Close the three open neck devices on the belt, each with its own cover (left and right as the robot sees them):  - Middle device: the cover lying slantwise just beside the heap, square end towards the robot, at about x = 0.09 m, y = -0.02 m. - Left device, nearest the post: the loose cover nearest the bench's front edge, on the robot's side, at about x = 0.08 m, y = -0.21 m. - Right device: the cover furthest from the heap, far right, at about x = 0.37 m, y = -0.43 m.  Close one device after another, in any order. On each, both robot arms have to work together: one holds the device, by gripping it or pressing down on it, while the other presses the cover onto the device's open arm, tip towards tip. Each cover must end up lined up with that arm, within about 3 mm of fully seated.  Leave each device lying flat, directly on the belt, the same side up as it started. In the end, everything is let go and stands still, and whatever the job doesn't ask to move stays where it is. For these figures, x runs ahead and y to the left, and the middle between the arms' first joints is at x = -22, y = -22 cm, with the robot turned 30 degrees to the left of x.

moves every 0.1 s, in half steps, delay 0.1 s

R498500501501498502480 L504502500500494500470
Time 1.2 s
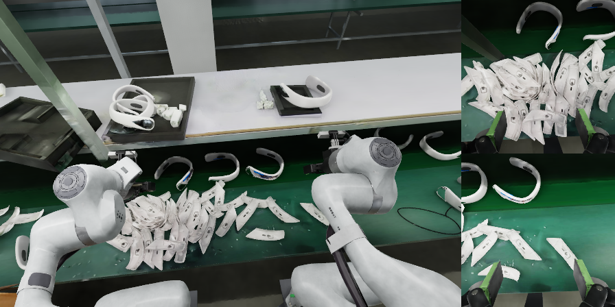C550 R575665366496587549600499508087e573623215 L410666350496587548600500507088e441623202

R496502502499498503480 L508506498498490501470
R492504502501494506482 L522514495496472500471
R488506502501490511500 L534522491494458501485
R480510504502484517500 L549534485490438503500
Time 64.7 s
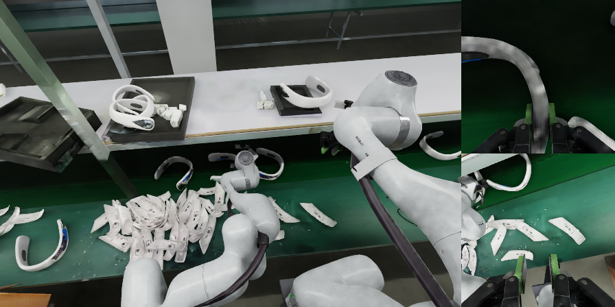C550 R583651378491597522598512486032e586604245 L505764444495586551600505501020e504674301

R502500504 L464498530511488503490
R502500504 L466498529510488502490
R502500504 L466498529510488502490
R502500504 L465498528510488502490
R502500504 L465498528510488502490
R502500504 L465498528510488502490
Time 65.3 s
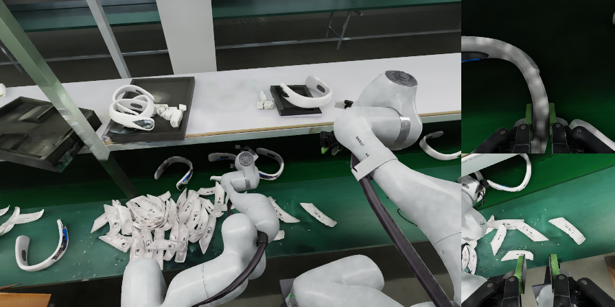C550 R583651378491597522598512486032e586604244 L505764445495586551600505502020e504675302

L468498526508488502490
L478496518506492503490
L490496512504496503490
L498498505
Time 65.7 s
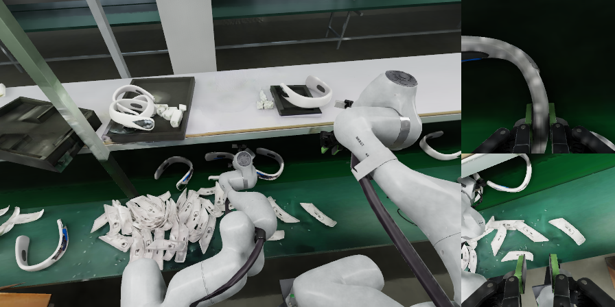C550 R583651378491597522598513486032e586604244 L501764448492584553600505507020e502675304

hold
hold
L497496499
L497496499
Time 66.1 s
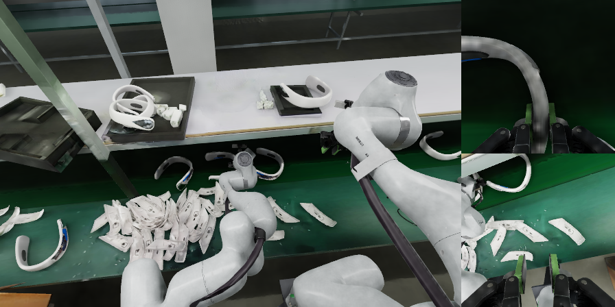C550 R584651378491597522598512486032e586604244 L501765449492584554600505507020e502676304

L498496496
L500498496
L500500496
L497500495
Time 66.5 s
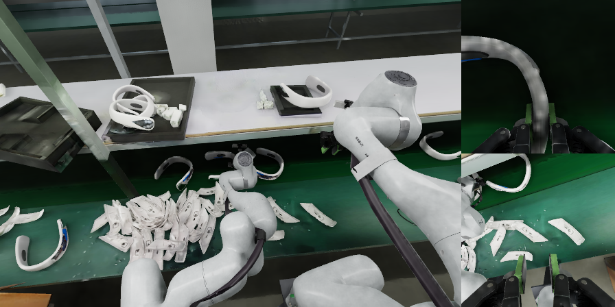C550 R584651378491597522598512486032e586604245 L501764449491583554600506507020e502676304

L497502495
L495500496
L495500496
L497500495
L497500495
L500500496
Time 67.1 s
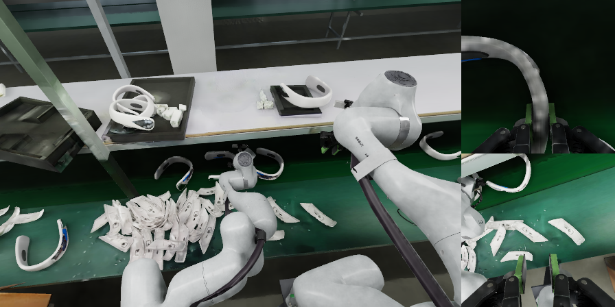C550 R584651378491597522598512486032e586604245 L501764449491583554600506507020e502676304

hold
hold
hold
hold
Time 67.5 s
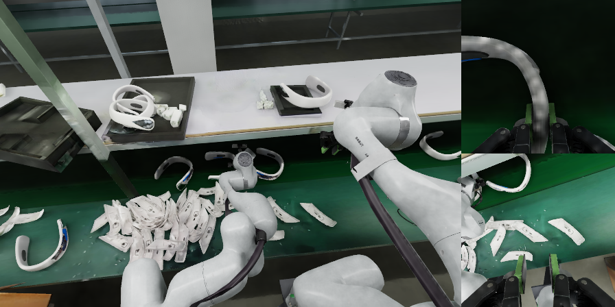C550 R584651378491597522598512486032e586604245 L501764448491584554600506507020e503676303

L500504500
L500508500
L500508500500500500528
L503506501502500499528
L503506501502500499528
L503506501502500499521
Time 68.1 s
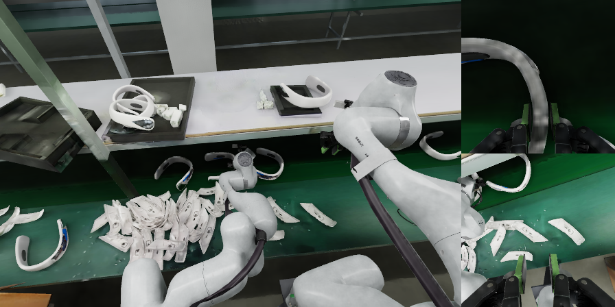C550 R584651378491597522598512486032e586604245 L500764448491584554600506507039e503676303

L503508501502500499509
L500508500
L500508500
L500508500
L501506502
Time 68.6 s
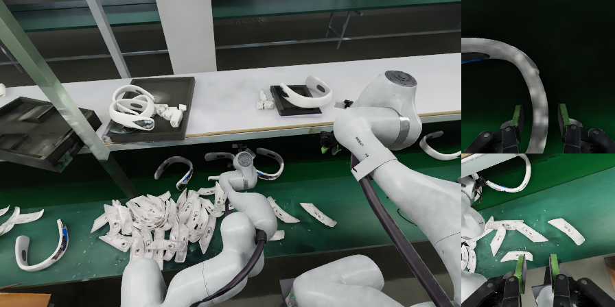C550 R584651378491597522598512486032e586604245 L500764448491584554600506507048e503676303

L501506502
hold
hold
L502490499
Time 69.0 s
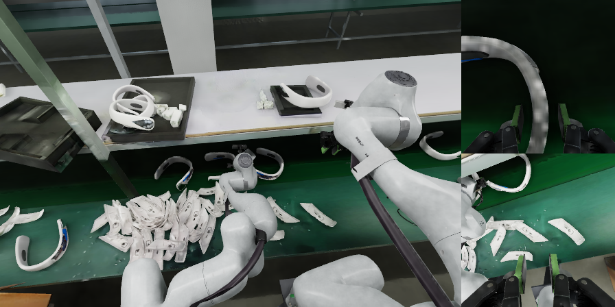C550 R584651378491597522598512486032e586604245 L500765448491583554600507507048e503677303

L503480496
L506466486
L506452474
L510434459e517436459
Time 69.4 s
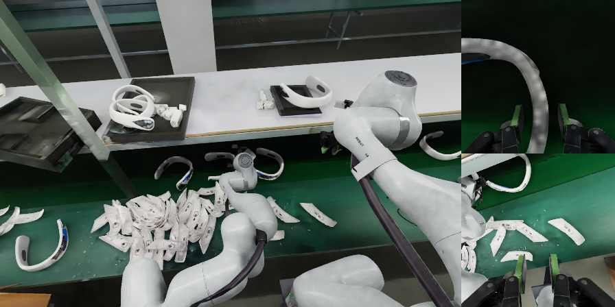C550 R584651378491597522598512486032e586604245 L500763448490582556599507507048e504675301

L511420444e519420447
R506518499497514504534 L512414433496502493520
R510538497494528506534 L511416424495504491520
R520570494489546508532 L511428422497510490519
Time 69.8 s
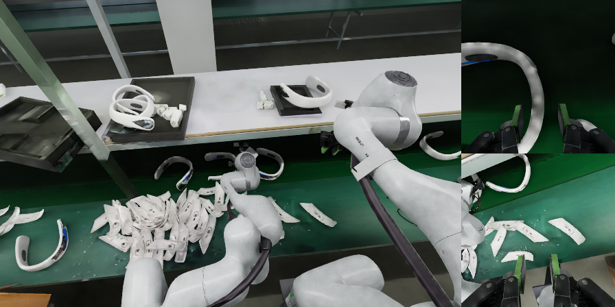C550 R584652378491597522597513481045e586604245 L503752443491581558600505508060e506669295

R527594490483558511520 L511442422498514488508
R534610487481568510508 L511454424499516485500
R537616485481572510500 L513466427499516485500
R534618484481576510500 L519472429498518483500
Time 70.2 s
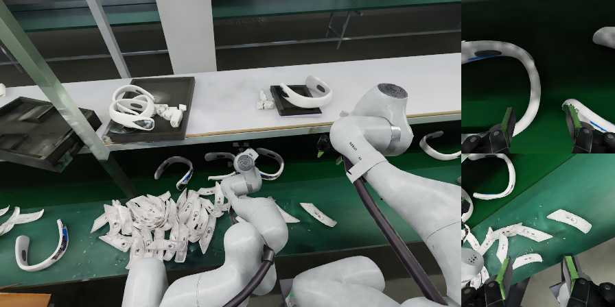C550 R587664377493598517588515455065e584603246 L504745436496579561600501505068e507660288

R531616481481576510500 L522474431500518482500
R528616480481578510500 L524472435500520482500
R525618480482580509500 L526472434500520482500
R524618481481580508500 L527472436501520481500
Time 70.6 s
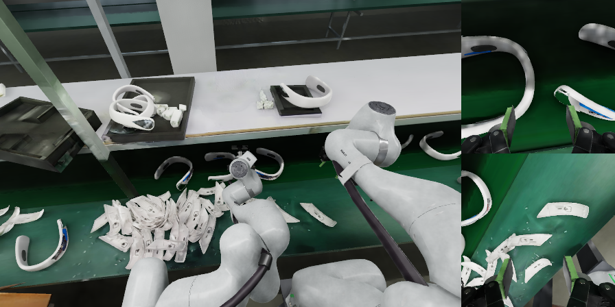C550 R593681375496599510564511424065e580601249 L505741429505577563600494499068e506651284

R523620479483582507500 L530474437501520481500
R522620477485582506500 L530476437501522481500
R524620476485582506500 L531476438502522483500
R524620473487582505500 L532474440504522482500
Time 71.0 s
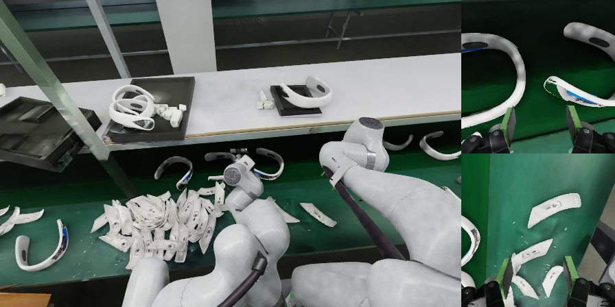C550 R597698372499600504529504404065e576599256 L507738423515574566599486492068e504644280

R526620472488582504500 L533472442504522482500
R525620471490584503500 L534474441503524480500
R524620469492584502500 L533476444503524480500
R523620467494584501500 L533476444503524480500
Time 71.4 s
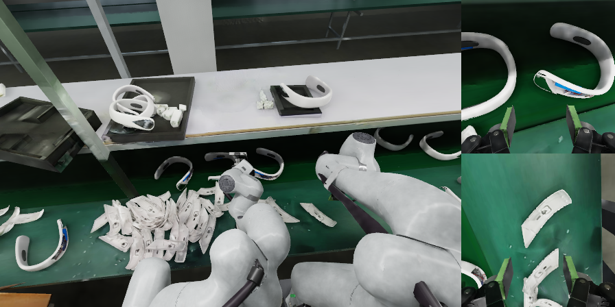C550 R602715368501600499488499401065e574597265 L510735417524570568597480486068e503640275

R525620466496584500500 L532476445503524480500
R526620464496584502500 L533476444505524479500e480460463
R528620463498584501500 L533478444505524479500e480460463
R524608464500576500500 L532480449506522481500
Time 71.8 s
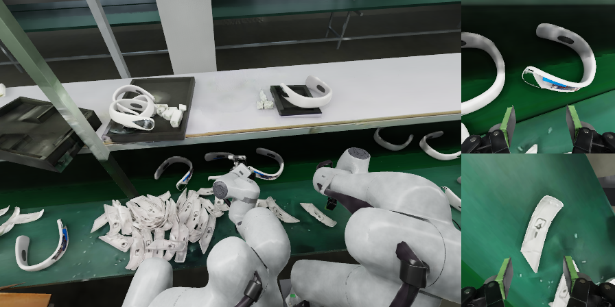C550 R607734364503600496446499416065e574596277 L512732411535564568593472478068e503637269

R521596466501568502500 L529484453505520484500
R514572475501550502500 L525486462502518487500
R511550478501538502500 L524488469501516488500
R506530486502524504500 L522490477500514491500
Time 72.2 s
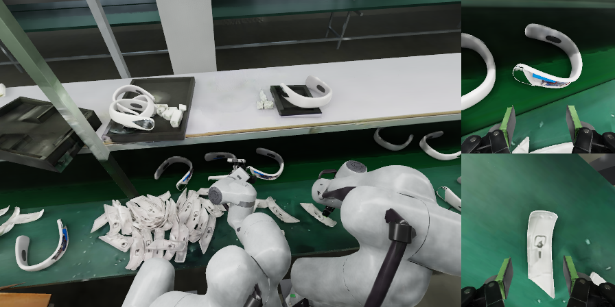C550 R609745361504600496427500432065e576597286 L513731407540561568591469473068e502636265

R502516487500516504500 L519490481500512491500
R501508488500512504500 L520492482501512493500
R501506488500510504500 L520492482501512493500
R501506488500510504500 L520494482501512493500
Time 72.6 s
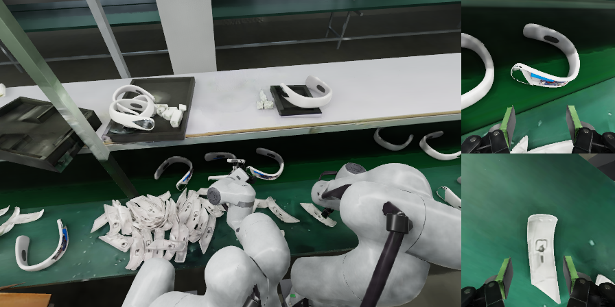C550 R610747360504600496423501436065e577597288 L514730406542561567591468472068e502635265

R501506488500508504500 L515494485499510494500
R501506488500506504500 L510494490500506496500
R500504491 L506494494
R500504496 L504498498
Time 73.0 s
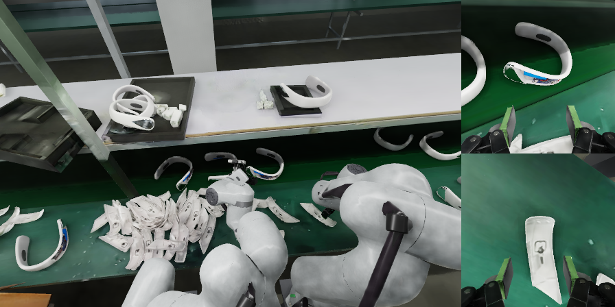C550 R610747359502600496420499440065e577597288 L516729404547559565588466468068e500632265

hold
L499504503
L497504504
L497504504
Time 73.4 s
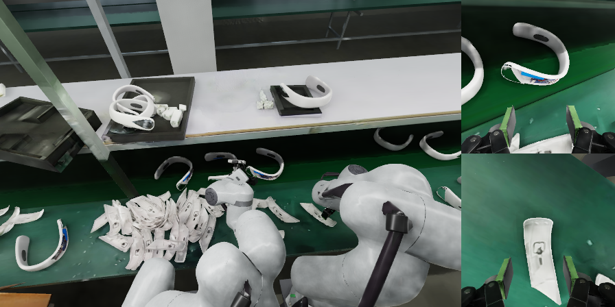C550 R609748359501600496421499439065e577597288 L516729404548559565588465468068e499630265

L497504504
L497504504
L497504504
L497504504
L497504504
L497504504
L499504503
L499504503
L499504503
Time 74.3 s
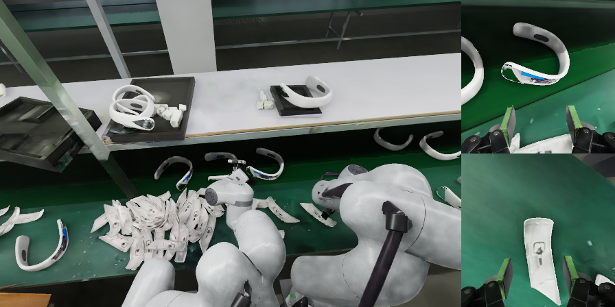C550 R610748359501600496421499439065e577597288 L516729404547559565588465468068e499631265

L499504503
hold
L504500503
L505498502
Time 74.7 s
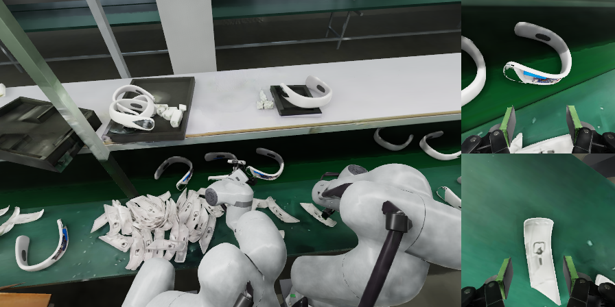C550 R610748359501600496421499439065e577597288 L515730404547560566588467468068e500632265

L505498502
L505498502
R500506500 L504498500
R500512500
R500532500
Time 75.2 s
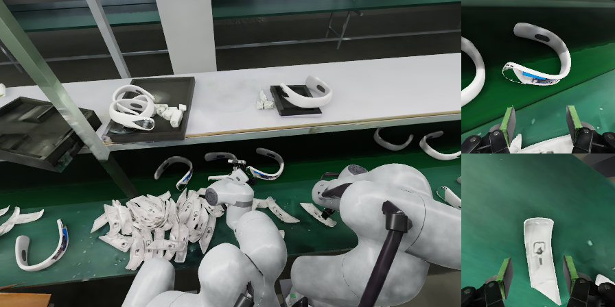C550 R610748359502600497421499439065e577598289 L516730404547559566588466468068e500632265

R500548500499500498500
R499570498
R497586499
R495582498499500498500
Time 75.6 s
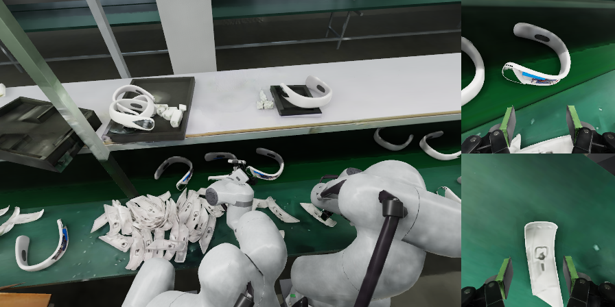C550 R610754359502600497421500439065e578599295 L516729404547559566588466468068e500632265

R494572501
R491550505
R493530508
R493512513
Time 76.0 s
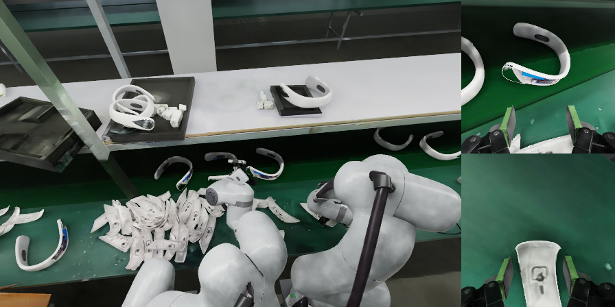C550 R610765358503600497420500440065e581603306 L516729404547559565588466468068e500632265

R495502512
R494498510
R493498508
R493498508
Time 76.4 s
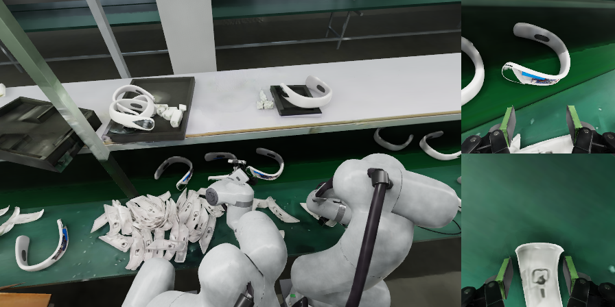C550 R610765358503600497420501440065e581604308 L516729404547559565588466468068e500632265

R493498508
R493498508
R496498505
R496498502
hold
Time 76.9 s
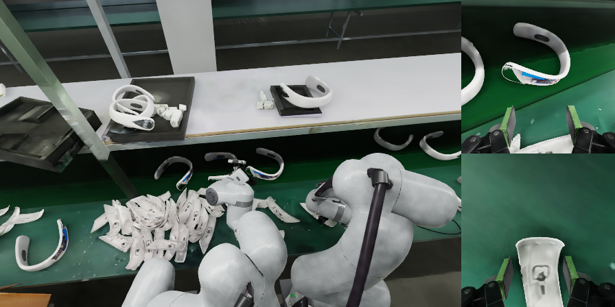C550 R610765359503600497421501439065e581604308 L516729404547559565588466468068e500632265

hold
hold
R499500498497500499460
R499500498497500499460
R499500498497502499460
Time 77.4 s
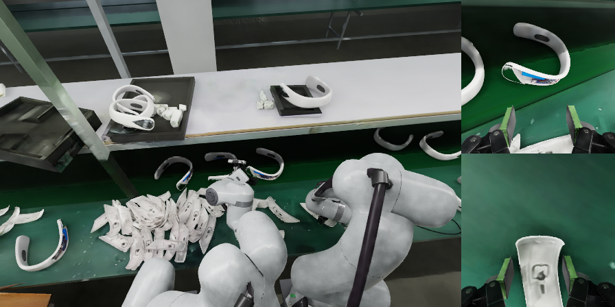C550 R609765359503600497421501439056e581604308 L516729404547559565588466468068e500632265

R501500497497502499460
R504500498500502500460
R504500498500502500460
R502500499500502500460
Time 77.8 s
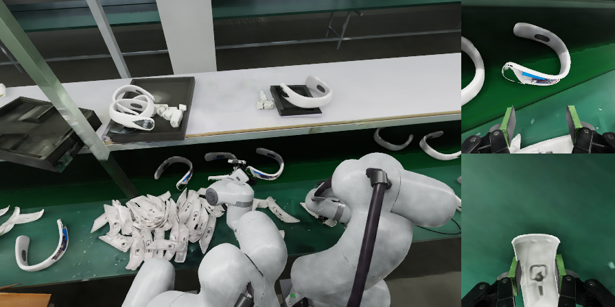C550 R609765359503600497421500438044e581604308 L516730404547559566588466468068e500632265

hold
hold
hold
hold
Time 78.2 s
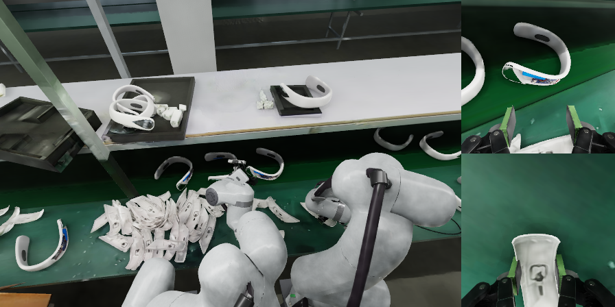C550 R609765359503600497421500439044e581604308 L516730404547559566588466468068e500632265

R502488499
R502476499
R502442499
R500406500
R469380501500494516490 L503490485503510496500
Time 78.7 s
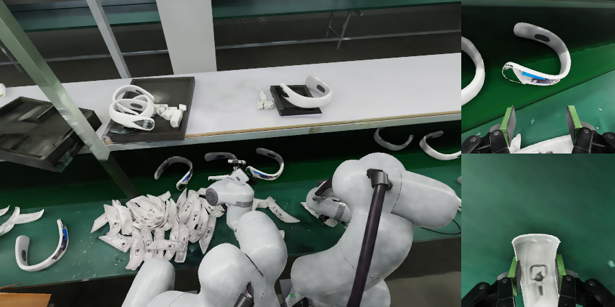C550 R610763359503600495420499440044e580603306 L516730404547559566588466468068e500632265

R435364501500488534490 L506478469504518491500
R401374501502484555490 L510464451509528486500
R379388503506480567490 L511452440513536482500
R373408504507480573490 L513444430513540477500
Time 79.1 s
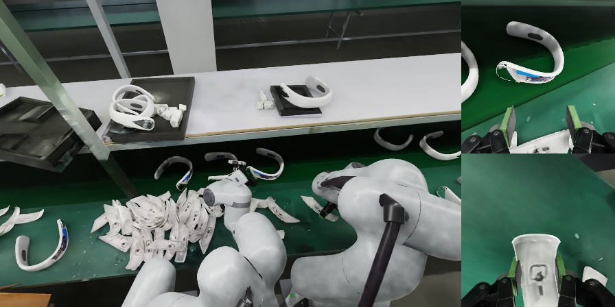C550 R600745359481598492425480437044e577598290 L518727401554557562584464459068e499630263

R374424506506482576490 L514442424514540475500
R376432509509482577490 L514440420514542472500e435424496
R380436512510484578490 L515440417514542470500
R380442514513486579490 L515440417512542471500
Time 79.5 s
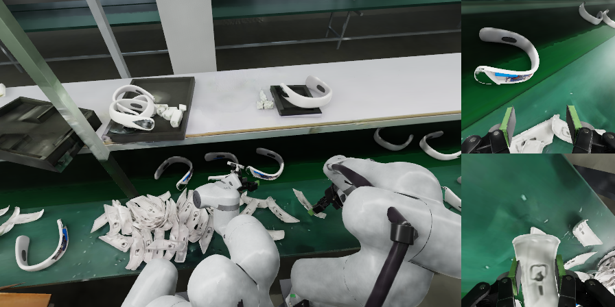C550 R583734358449586490440457433044e577597285 L520721393568548555573460444068e496627259

R383448515513488579490 L512442416511542474500
R386456515513488579490 L514442416511542474500
R388460514515488578490 L515442417513542473500
R389462514517488579490 L513444418514542472500
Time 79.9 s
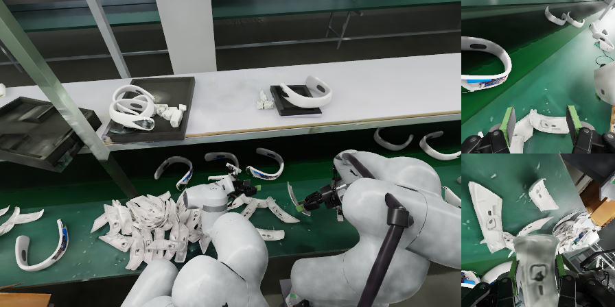C550 R562722357416554489470439427044e579599293 L522713382584537540554457428068e491621259

R391462513517490579490 L513444418514542472500
R394462513519490578490 L512442421514542470500
R391462513522490579490 L510440425514540470500
R401470514521492570490 L505442436513536473500
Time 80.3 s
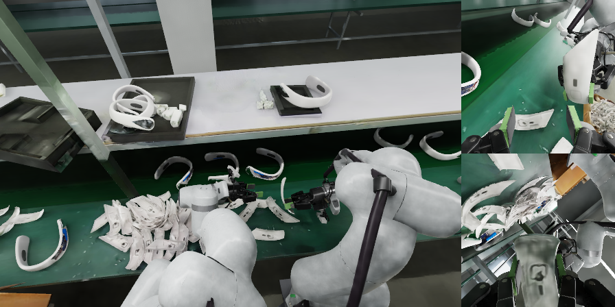C550 R548715357403522487497438422044e581603306 L525708372592529526537457418068e487617261

R412476513520494564490 L502444444513532473500
R439486512515496546490 L500454457510524476500
R459492513513500534490 L498460467509518479500
R478496514510502519490 L498468479507510483500
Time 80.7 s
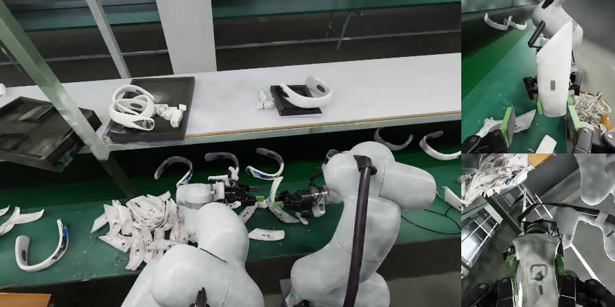C550 R534710356402491481521447418044e581610320 L526703364597521513521458412068e485615264

R490496515507504510490 L497472486506508486500
R496498514506506506490 L494476489504506486500
R496498514506506503490 L494476489505506488500
R497500511505506504490 L493476490505504488500
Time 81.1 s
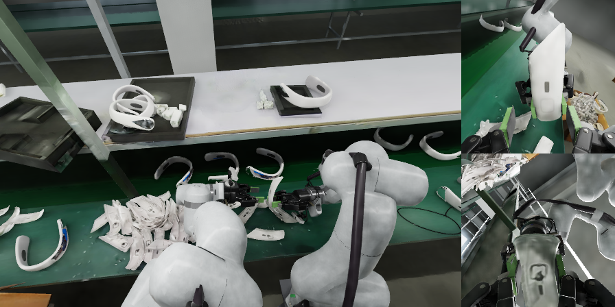C550 R534710357403488480523449417044e582612323 L526703364597520512519458411068e484615265

R496502509504506503490 L494476492505504488500
R495502507504506503490 L494478494504504486500
R497502504 L497482495502502487500
R498504501 L498486496502500490500
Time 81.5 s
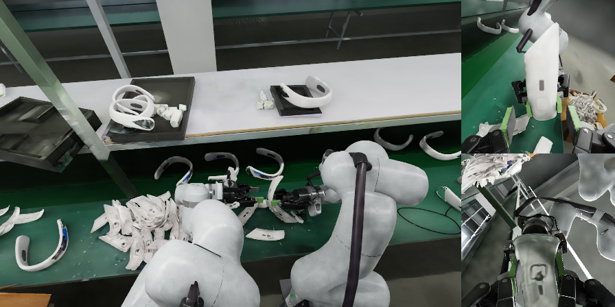C550 R533709358402487482522451416044e582613323 L525700363598516510516459410068e482613266

R499504498 L503494496
R499504498 L506500494
R498502496 L505506497
L504510500
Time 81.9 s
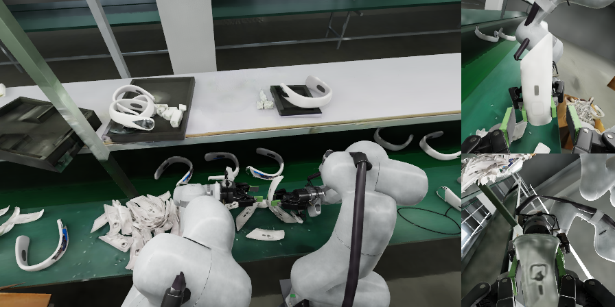C550 R533710359402487483522451416044e582613323 L525698362599512510514458410068e478611268

L503510501
L502508504
L500506504
L498506505
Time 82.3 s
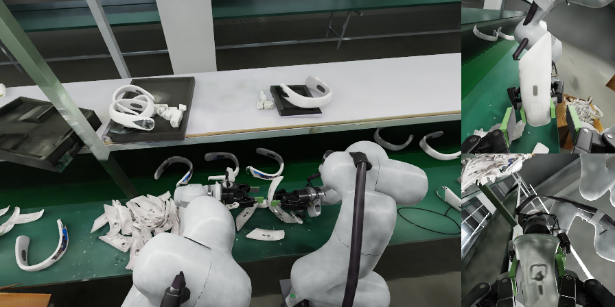C550 R533710358402486483522451416044e582613323 L526699362599512510514458410068e478610268

L500504504
L500504504
L501502502
hold
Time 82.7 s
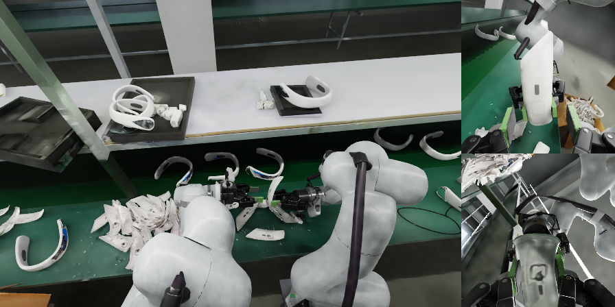C550 R533710358402486483522451416044e582613323 L525699362599513510515458410068e478611268

hold
L506502503
L514502504500500504500
L530504509499502507500
L547506511498502508500
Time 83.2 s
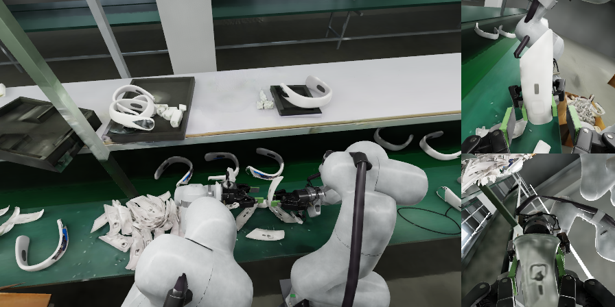C550 R533710358402487483521451416044e582613323 L527700362598515509515460410068e479611267

L557508513498500508500
L563510516495500507500
L553508515494498506500
L540506515496498505500
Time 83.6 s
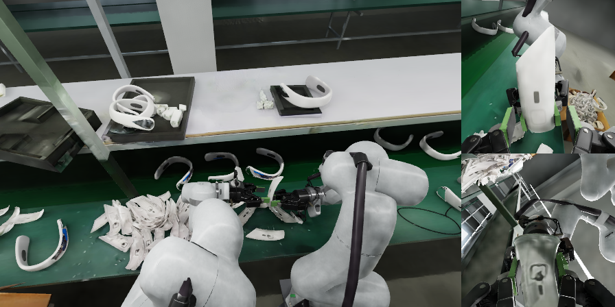C550 R533710358402487483521451415044e582613323 L533702363598519508515461409068e481612266

L523502513495496503500
L511498512
L507496510495496498500
L506494511496496497500
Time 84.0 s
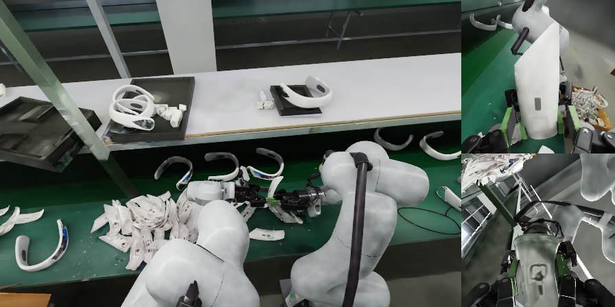C550 R533710358402487483521451415044e582613323 L537703363597522507515461409068e483613265

L506494511496496497500
L506494511496496497500
L505496509
L503498505
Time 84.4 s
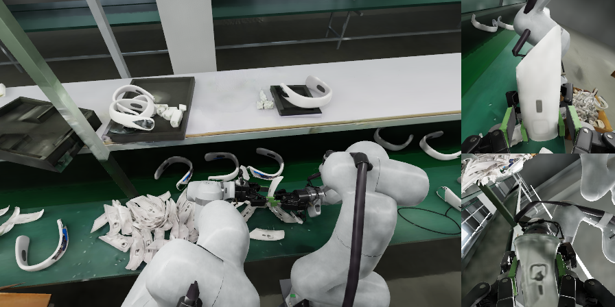C550 R533710358402487483521451415044e582613323 L537702364597521508516460410068e483614265

hold
hold
hold
hold
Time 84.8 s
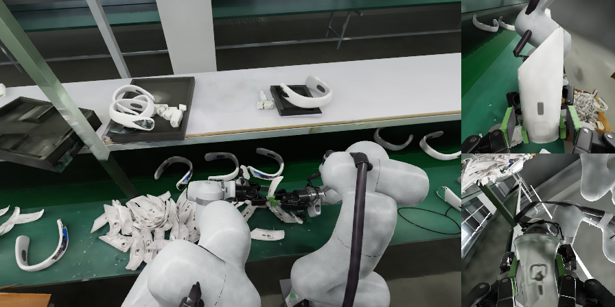C550 R533710358402487483521451415044e582613323 L537702364597521509517459410068e483614264

hold
L497498499
L495496498501498497500
L495496498
L496496497
L495498496
L495498496
L495498496
L495498496
L497498495
